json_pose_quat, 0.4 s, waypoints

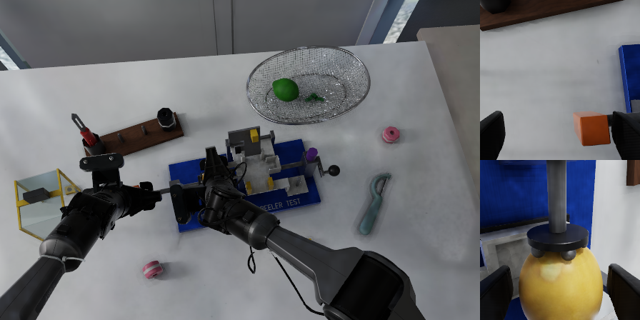R 402 38 75, 54 8 -84, 83 13 55, 72. L 376 225 100, 47 3 -88, 5 -100 -1, 84. Camera 84 9 893, 41 -3 -91, -7 -100 0
{"right": {"position": [0.402, 0.038, 0.075], "rotation": [0.189, 0.625, 0.726, 0.215], "gripper": 0.072}, "left": {"position": [0.376, 0.225, 0.100], "rotation": [0.010, -0.970, -0.024, -0.240], "gripper": 0.084}}

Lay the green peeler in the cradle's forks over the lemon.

{"right": {"position": [0.370, 0.030, 0.114], "rotation": [0.206, 0.626, 0.717, 0.226]}, "left": {"position": [0.375, 0.225, 0.103], "rotation": [0.009, -0.970, -0.025, -0.242], "gripper": 0.082}}
